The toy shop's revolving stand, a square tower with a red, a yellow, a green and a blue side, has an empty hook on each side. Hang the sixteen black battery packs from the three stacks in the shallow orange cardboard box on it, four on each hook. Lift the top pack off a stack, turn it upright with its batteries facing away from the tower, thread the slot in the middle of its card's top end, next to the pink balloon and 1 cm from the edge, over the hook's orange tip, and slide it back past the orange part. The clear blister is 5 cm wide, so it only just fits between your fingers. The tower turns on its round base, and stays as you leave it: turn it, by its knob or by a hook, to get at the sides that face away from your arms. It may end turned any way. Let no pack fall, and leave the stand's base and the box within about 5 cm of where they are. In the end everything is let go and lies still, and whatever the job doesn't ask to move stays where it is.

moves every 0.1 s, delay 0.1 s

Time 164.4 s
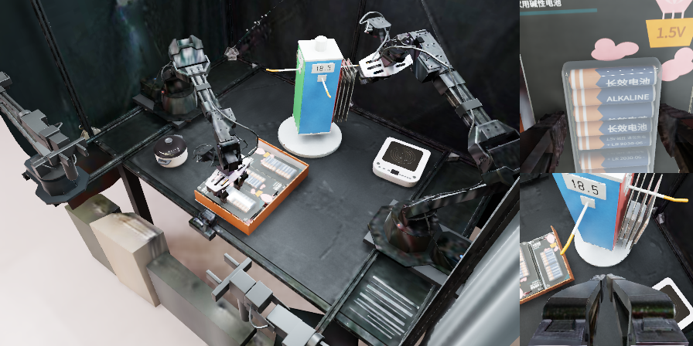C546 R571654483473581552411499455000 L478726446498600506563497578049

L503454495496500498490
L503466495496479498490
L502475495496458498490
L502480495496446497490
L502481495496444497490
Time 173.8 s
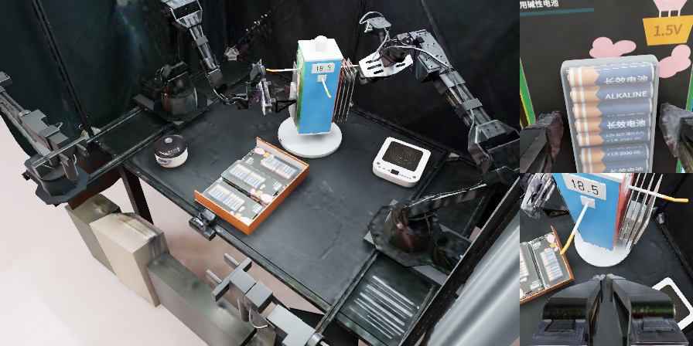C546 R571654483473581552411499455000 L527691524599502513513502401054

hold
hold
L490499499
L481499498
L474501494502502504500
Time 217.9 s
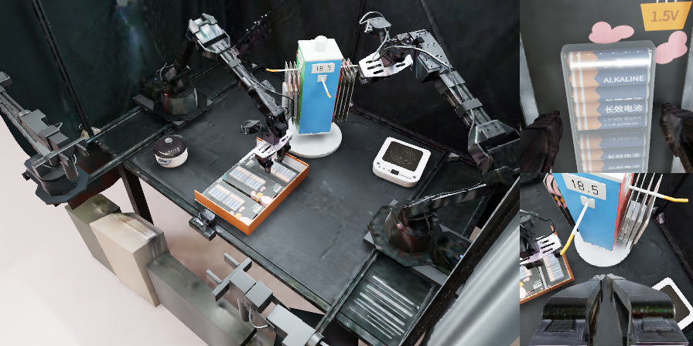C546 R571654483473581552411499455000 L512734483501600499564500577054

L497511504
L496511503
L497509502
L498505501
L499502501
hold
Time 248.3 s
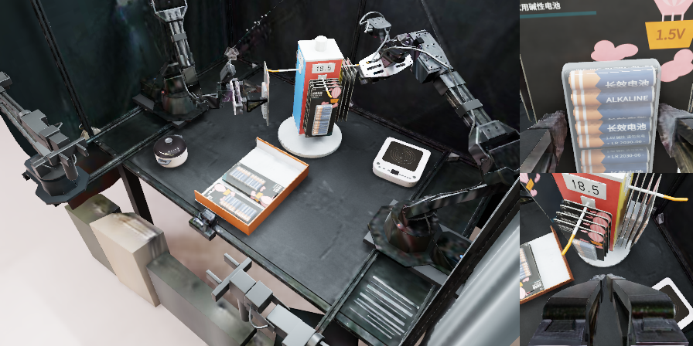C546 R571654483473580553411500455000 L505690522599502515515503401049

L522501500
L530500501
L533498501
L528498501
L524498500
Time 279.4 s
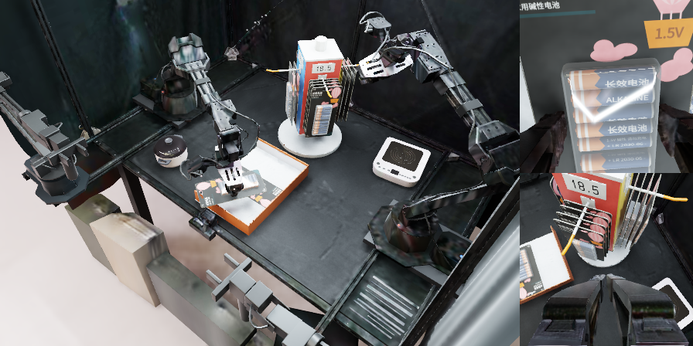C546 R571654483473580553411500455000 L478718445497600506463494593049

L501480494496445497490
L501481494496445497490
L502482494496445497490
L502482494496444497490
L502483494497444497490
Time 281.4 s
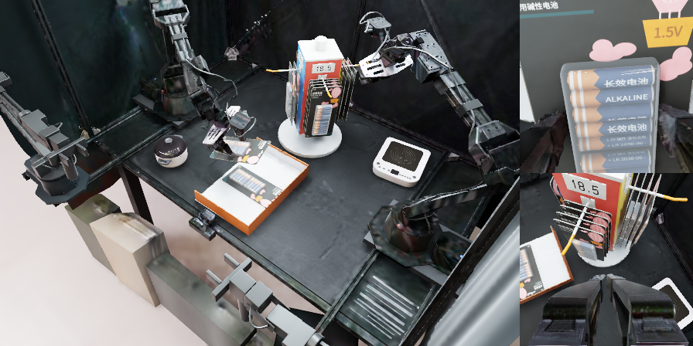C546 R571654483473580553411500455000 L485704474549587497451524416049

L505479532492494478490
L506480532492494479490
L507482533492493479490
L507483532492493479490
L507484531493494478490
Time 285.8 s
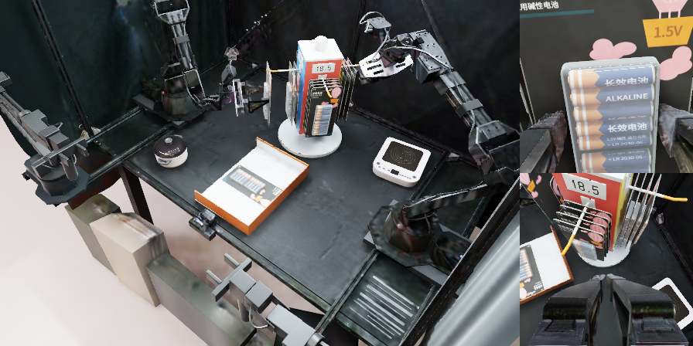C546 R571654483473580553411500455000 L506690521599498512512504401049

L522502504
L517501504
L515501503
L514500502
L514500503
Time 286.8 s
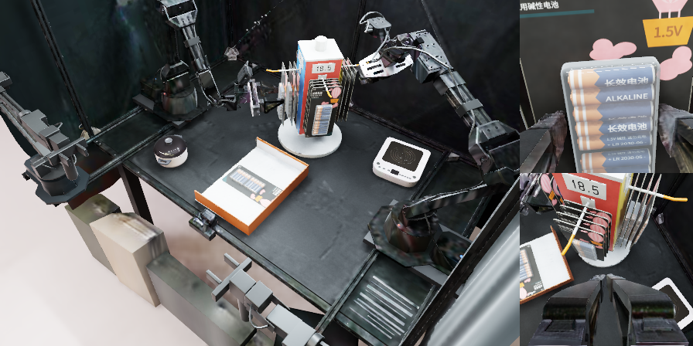C546 R571654483473580553411500455000 L518691523599499512512504401049

L507499502
L504499502
L502499502
L501500502
L501499502
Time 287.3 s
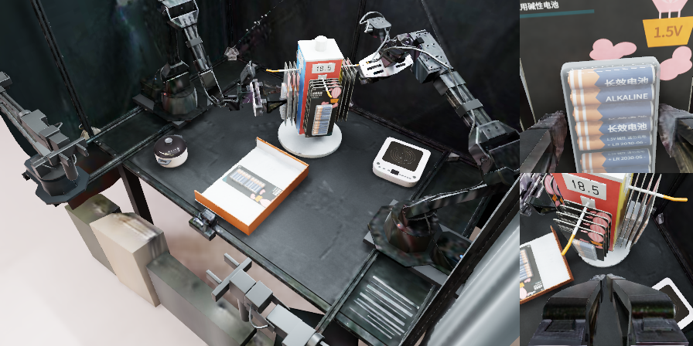C546 R571654483473580553411500455000 L520691523599499512512504401049

L501499502
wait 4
L500499501499499500514
L500499500499499500506
L500499501500499500505
hold
hold
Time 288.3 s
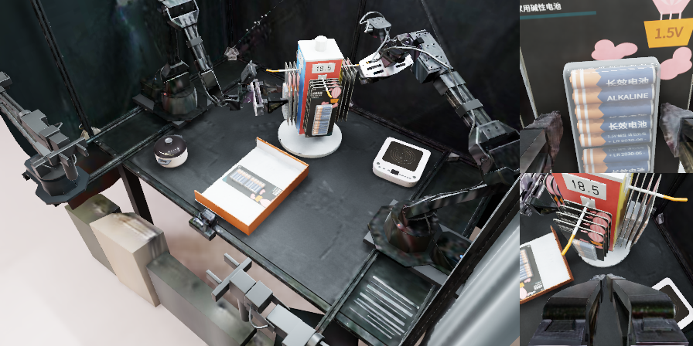C546 R571654483473580553411500455000 L521691523599499513513503401054

hold
L491501499
L482501497
L475503492502502504500
L473505490503503508500
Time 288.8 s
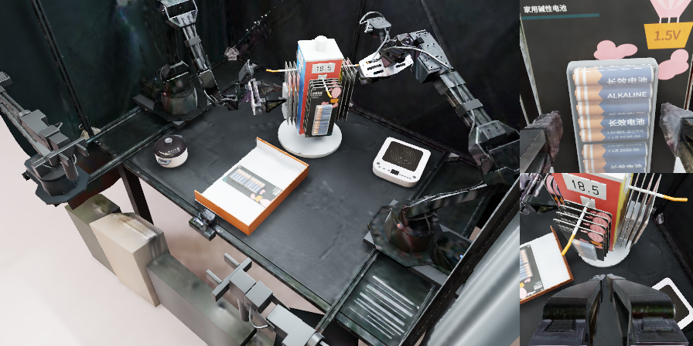C546 R571654483473580553411500455000 L518690523599499514514503401054

L477508486505505515500
L481512482506506519500
L484514478506506521500
L486512473505506521500
L487512469504507522500
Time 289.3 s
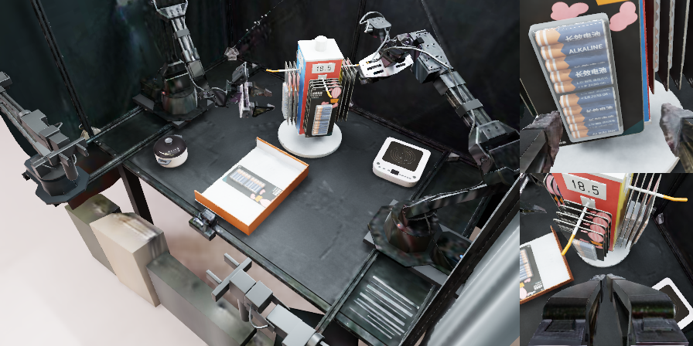C546 R571654483473580553411500455000 L510693516597521509506514401054

L488512467504507522500
L488512465503507521500
L488513464503507521500
L488513462503508521500
L488515461504508521500
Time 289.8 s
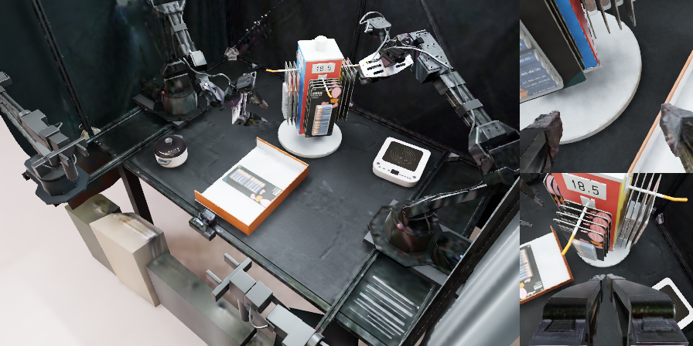C546 R571654483473580553411500455000 L505697505588548504493521403054

L489516461504508521500
L489517461504508522500
L489516462503508522500
L490516462502507521500
L491516464502506521500
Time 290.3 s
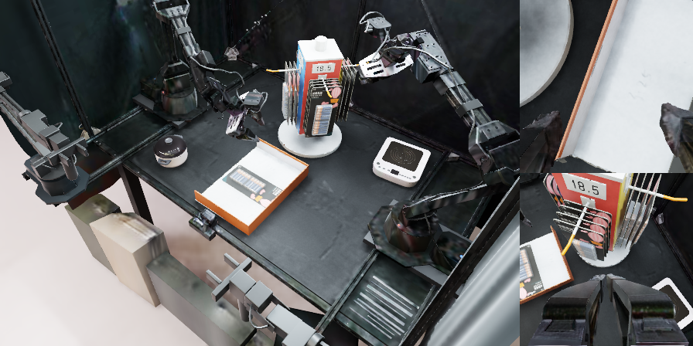C546 R571654483473580553411500455000 L500703488566575499471524407054

L493515466503506521500
L493515467503507521500
L493515468502507521500
L494515470502507520500
L495514472502507520500
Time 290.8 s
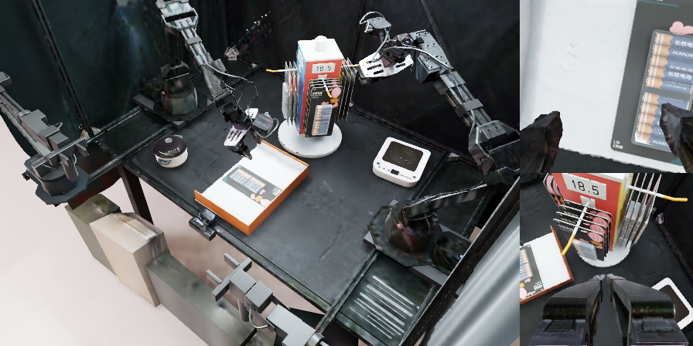C546 R571654483473580553411500455000 L497710475538592499454518413054

L496514474502507520500
L496514476502507521500
L497514479502507521500
L497513482502507520500
L500518488501504513500
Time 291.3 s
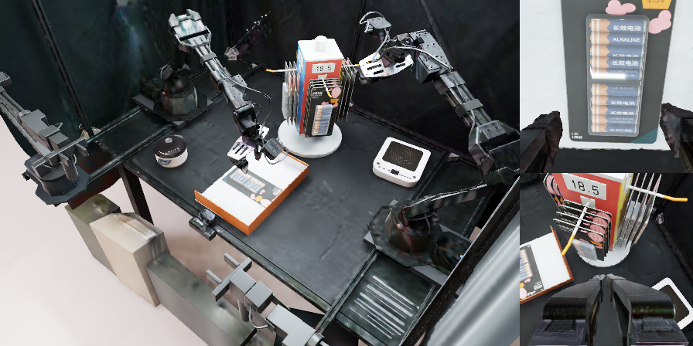C546 R571654483473580553411500455000 L494717465507600502440505420054

L501521494500501506500
L502522496
L503513497
L502513499
L502514501
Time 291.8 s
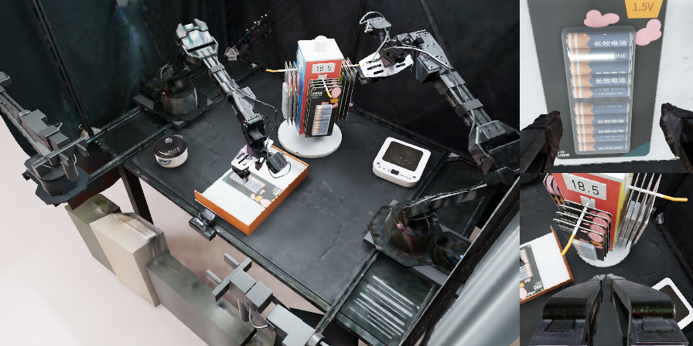C546 R571654483473580553411500455000 L494725463499600502438501422054

L501514501
L501512501
L501511501
L501511501
L501511501
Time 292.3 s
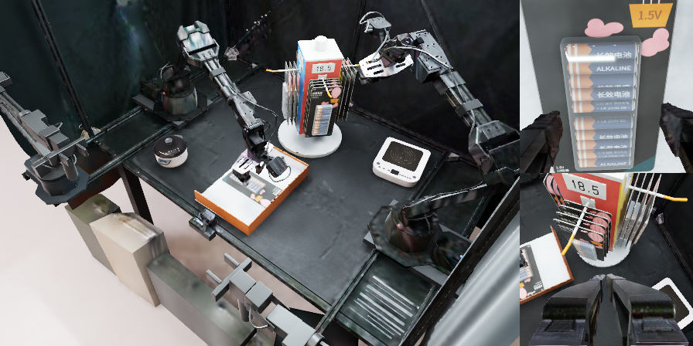C546 R571654483473580553411500455000 L495729463499600502438501422054

L501510501
L501507501
L501504501
L500503500
L500502501
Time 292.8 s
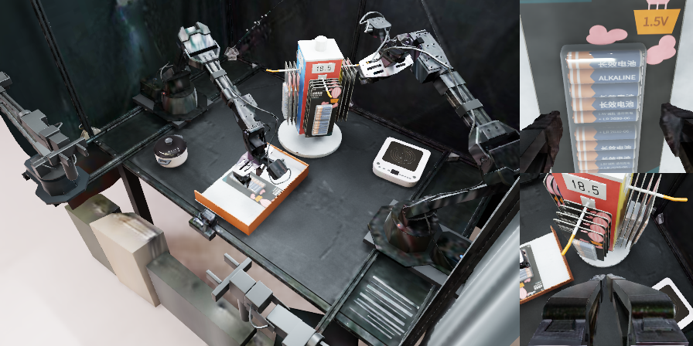C546 R571654483473580553411500455000 L495731464499600502438501422054

L500502501
L500502501
hold
hold
hold
hold
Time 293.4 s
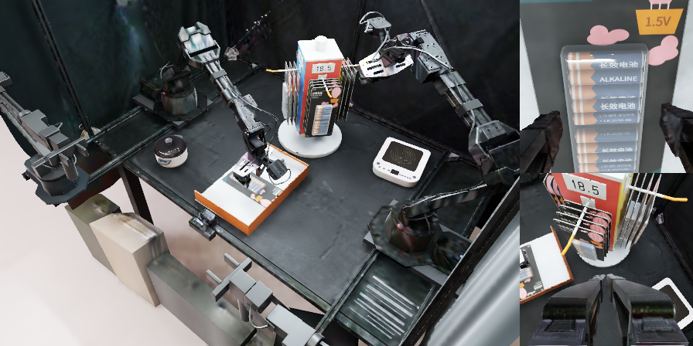C546 R571654483473580553411500455000 L495732464498600502438501421054

hold
L502501501499501500500
L503501501499503500500
L503501501
L502502501
L500504499
L500506499
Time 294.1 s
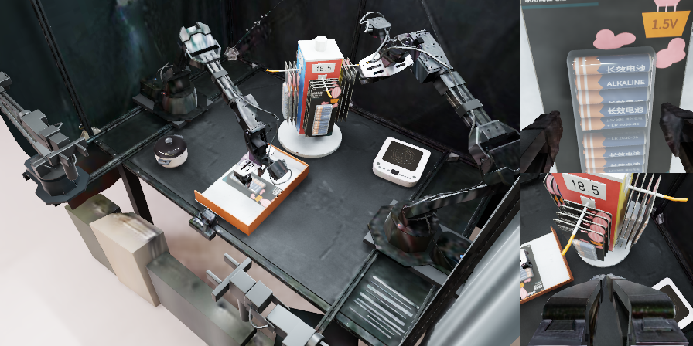C546 R571654483473580553411500455000 L496733464498600501436500423054

L499509499
L499510500
L499509500
L499509500
L499509500
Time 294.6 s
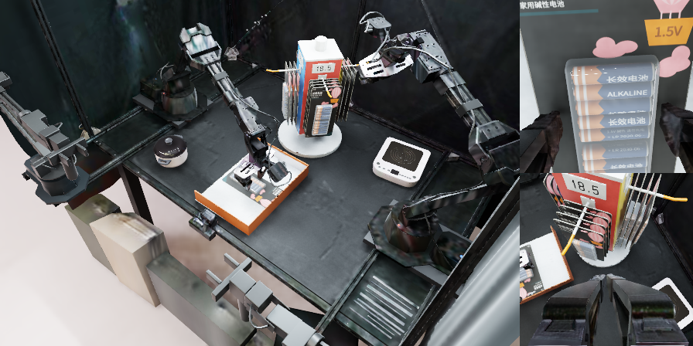C546 R571654483473580553411500455000 L496735464499600501436500423054

L499506500
L499504500
L499502500
hold
hold
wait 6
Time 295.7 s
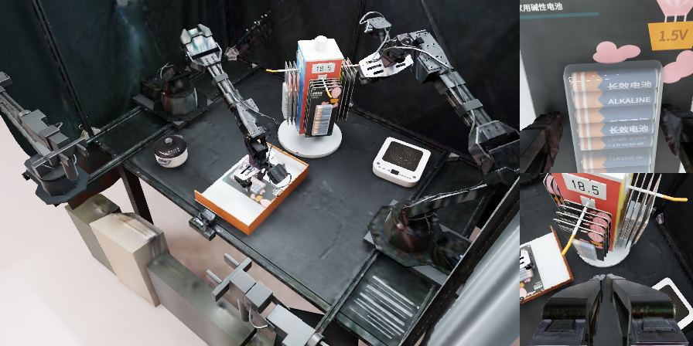C546 R571654483473580553411500455000 L496737464498600501436500423054

hold
L500500499500500499482
L500500500500500499482
L500500500500500500488
L500500500500500500488
L500500500500500500488
L500494500
L500488500
L500478499
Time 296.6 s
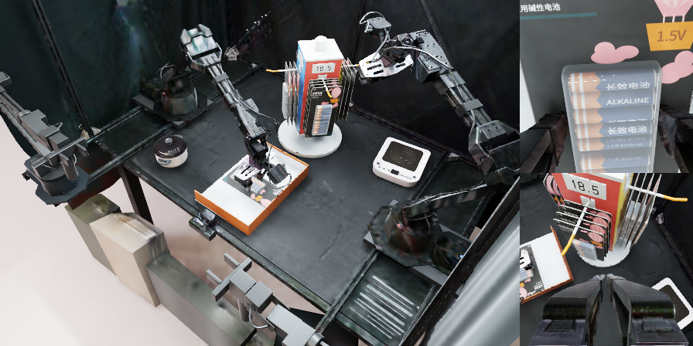C546 R571654483473580553411500455000 L496737465498600501436500423049

L501468499
L502456496
L504450494497500498490
L504445494497500497490
L504442494497500497490
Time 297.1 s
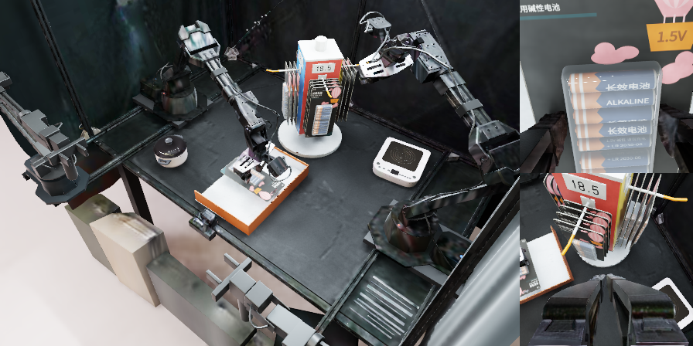C546 R571654483473580553411500455000 L495728466497600504436501423049

L502448498496497492490
L502456501495495487490
L500465506494493482490
L497472511495493480490
L496475515495492478490
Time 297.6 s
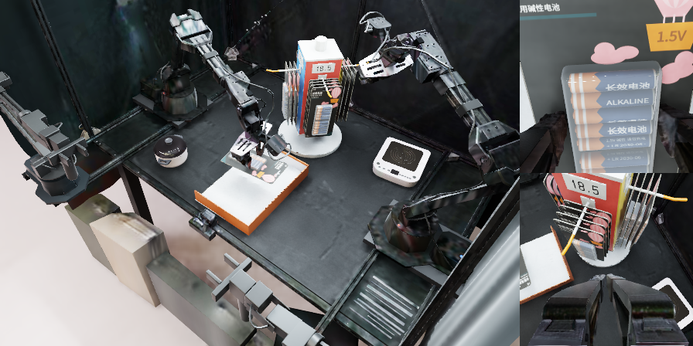C546 R571654483473580553411500455000 L496713468512599501442508419049

L496475518494492478490
L496476521494493478490
L497476522495493477490
L497478525495493477490
L496479526495493478490
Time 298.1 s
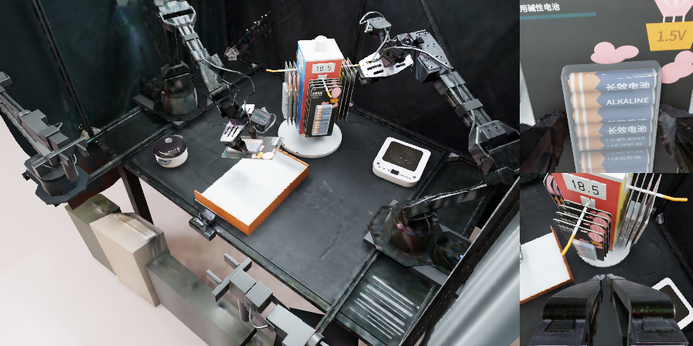C546 R571654483473580553411500455000 L494705476540592499457518411049

L496480527495494478490
L498481529496494478490
L499482529496494477490
L499483530496494477490
L499485530496494477490
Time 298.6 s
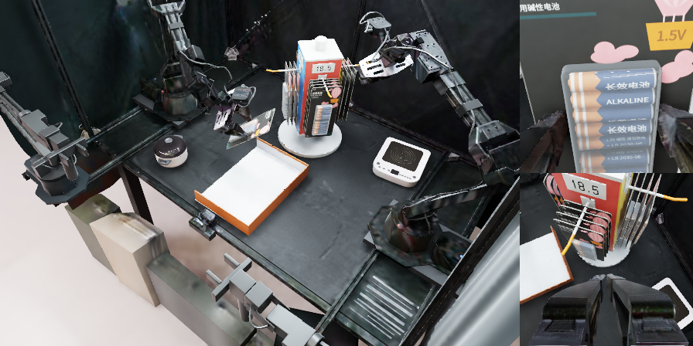C546 R571654483473580553411500455000 L492697490570572500477521405049

L500486530496494478490
L501487530496494478490
L502488530497494477490
L503490530497494477490
L504490529496494477490
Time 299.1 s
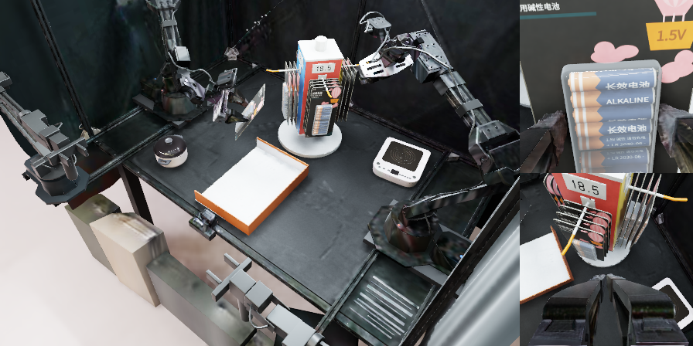C546 R571654483473580553411500455000 L491693502587549503493518402049

L507491529496494477490
L508491528496494477490
L506494517499496485490
L507496515499496486490
L509498516498496485490
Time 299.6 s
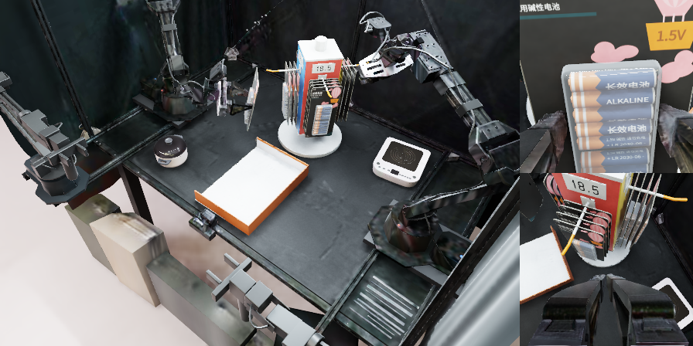C546 R571654483473580553411500455000 L493689514598520508506508401049

L509498516499496486490
L510499511501497490490
L510499507501497493490
L510499506501498495490
L509500505501498496490
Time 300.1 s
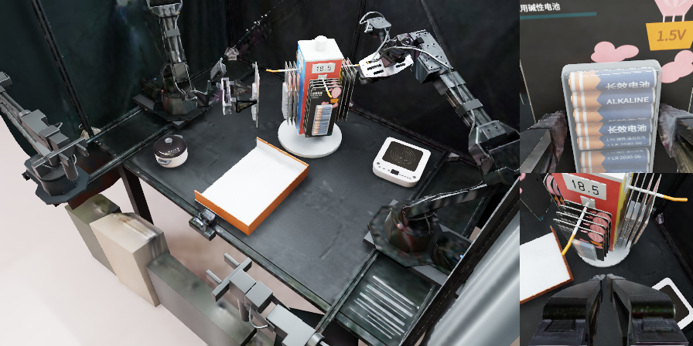C546 R571654483473580553411500455000 L497688519599506511511502401049

L509500505501498496490
L509501505501498496490
L508500504501498496490
L506501503502499497490
L503501502
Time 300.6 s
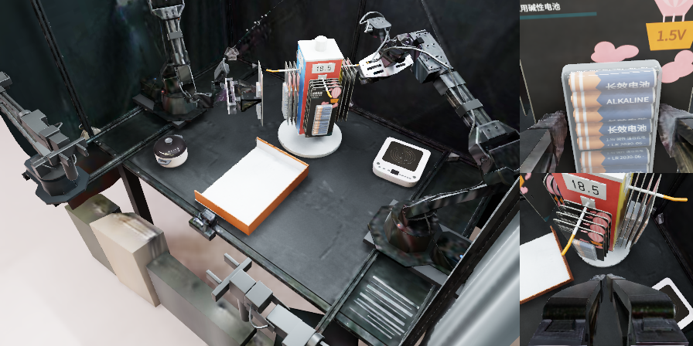C546 R571654483473580553411500455000 L500688520599502513513501401049

L502500501
hold
L501501501
L501501501
L501501502
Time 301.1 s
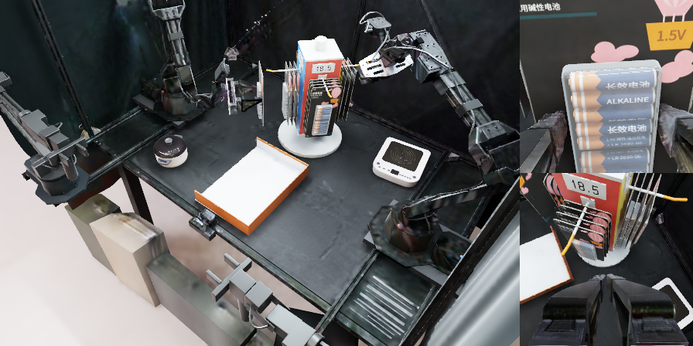C546 R571654483473580553411500455000 L500688520599501513513501401049

hold
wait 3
L503500500500500501490
L506500501500500502490
L510501501
L512499501
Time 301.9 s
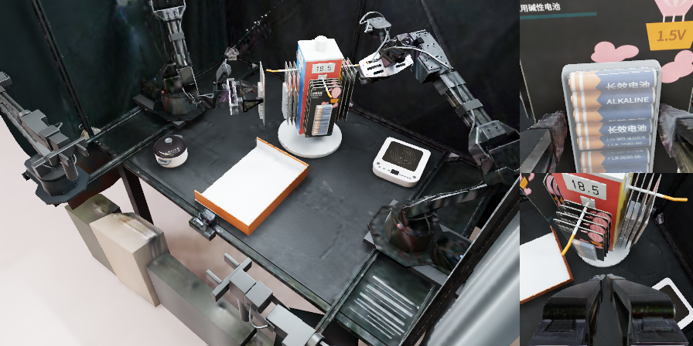C546 R571654483473580553411500455000 L502689521599502513513502401049

L514499499
L515500498
L518502498
L521502500
L515501499
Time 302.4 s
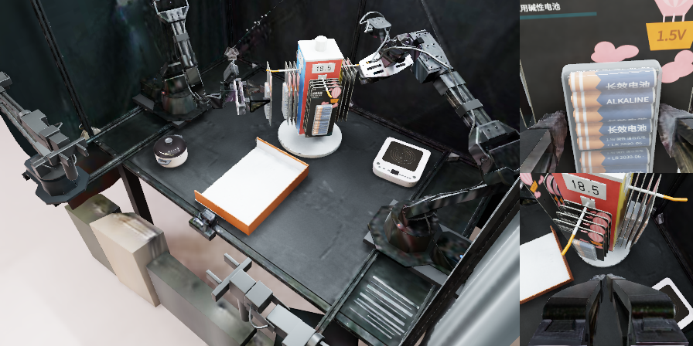C546 R571654483473580553411500455000 L508690522599502513513504401049

L514499498
L513498497
L514497498
L513498498
L511498498
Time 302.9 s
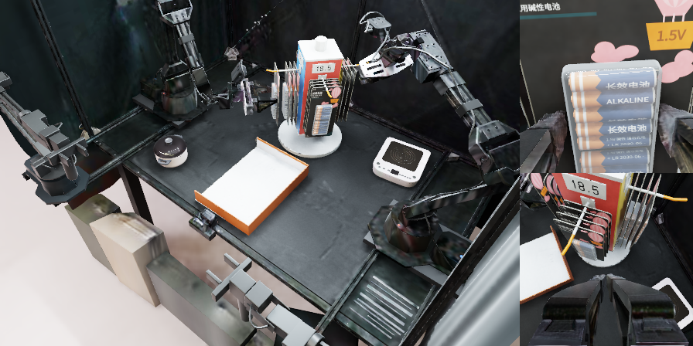C546 R571654483473580553411500455000 L513691523599503513513504401049

L511498499
L511498499
L511498499
L507498498
L504499498
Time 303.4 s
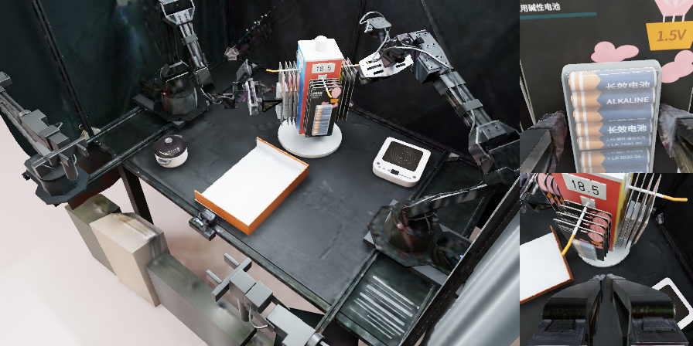C546 R571654483473580553411500455000 L517691523599503513513504401049

L503498497
L503498498
L502498498
L502498498
L501498498
L501498499
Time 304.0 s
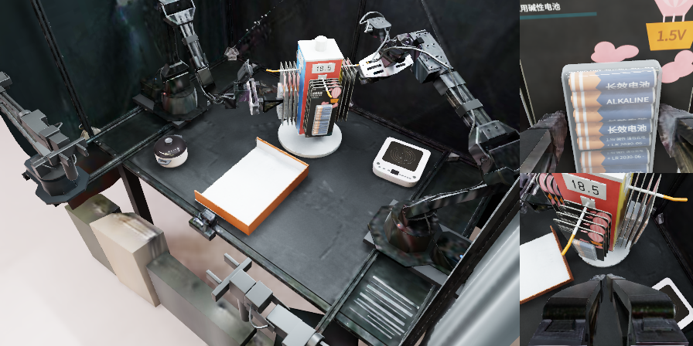C546 R571654483473580553411500455000 L517691523599503513513503401049

hold
hold
hold
hold
L500500500500500500514
L500500500500500500507
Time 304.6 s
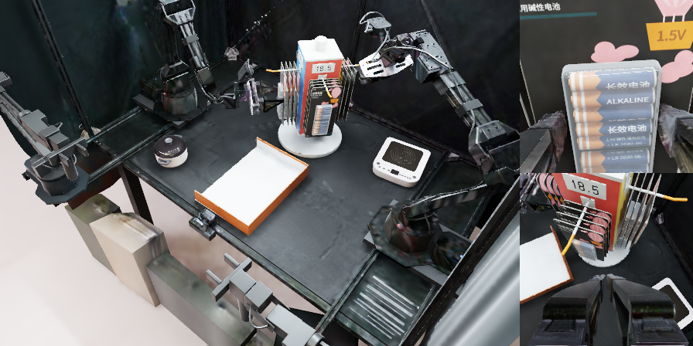C546 R571654483473580553411500455000 L518691523599503513513502401049

L500500500500500500505
hold
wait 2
L492500499
L485500498
L475496497
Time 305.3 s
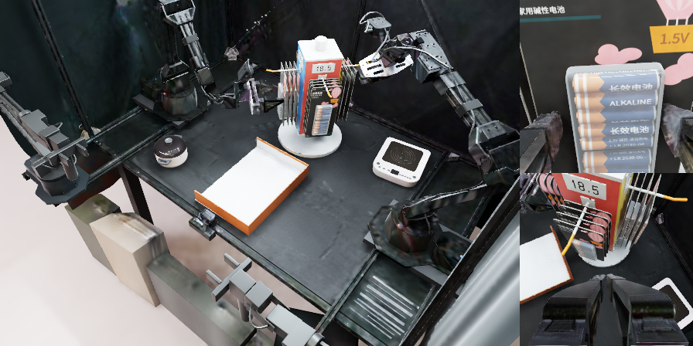C546 R571654483473580553411500455000 L517690523599503514514501401054

L469495496
L466487497
L465481497
L467478498
L469479499
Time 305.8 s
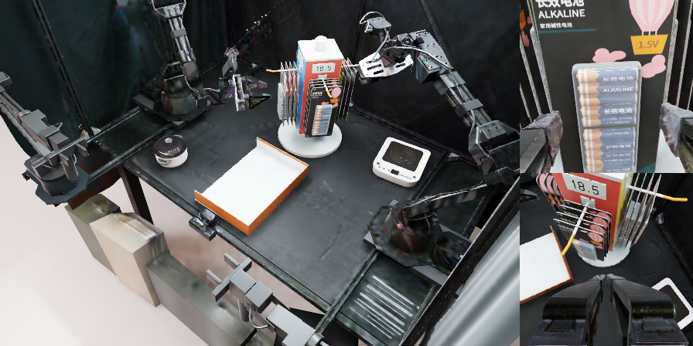C546 R571654483473580553411500455000 L505684521599502514514501401054

L474483499
L479487500
L487495500
L494499500
L497502499
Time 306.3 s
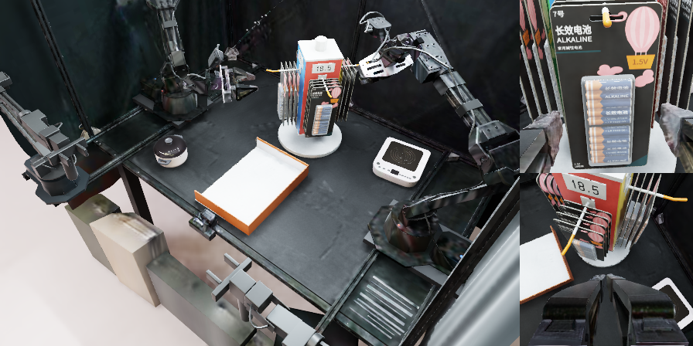C546 R571654483473580553411500455000 L496677520599502514514501401054

L498502499
L499502500
L499502499
L499502499
L499502499
